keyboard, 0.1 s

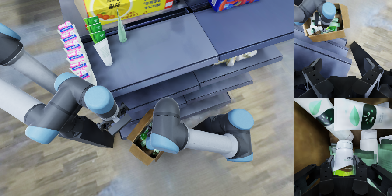R 42 1294 219, 6 89 45, 60 33 -73, 39. L -143 726 165, -1 100 1, -74 0 -67, 85. Camera 1021, 0 94 35, 100 0 0

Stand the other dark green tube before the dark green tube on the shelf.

R> d1 r15 s3 x39
